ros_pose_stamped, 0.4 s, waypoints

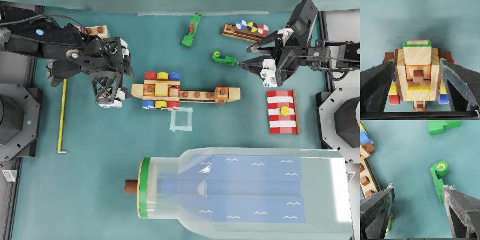R 153 -168 106, 28 77 -57, 85 -48 -23, 50. L 85 128 83, -1 -27 -96, 100 -4 0, 45. Camera -126 4 667, 21 -1 -98, 1 -100 1
right_pose: {position: {x: 0.1527, y: -0.1684, z: 0.1059}, orientation: {x: -0.790, y: -0.401, z: -0.340, w: 0.316}}
right_gripper: {position: 0.0497}
left_pose: {position: {x: 0.0853, y: 0.1285, z: 0.0833}, orientation: {x: 0.715, y: 0.686, z: -0.097, w: 0.096}}
left_gripper: {position: 0.0451}

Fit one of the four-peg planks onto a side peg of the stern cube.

right_pose: {position: {x: 0.2425, y: -0.2281, z: 0.0965}, orientation: {x: -0.932, y: 0.040, z: -0.242, w: 0.269}}
right_gripper: {position: 0.0522}
left_pose: {position: {x: 0.0861, y: 0.1266, z: 0.0854}, orientation: {x: 0.713, y: 0.687, z: -0.098, w: 0.099}}
left_gripper: {position: 0.0452}
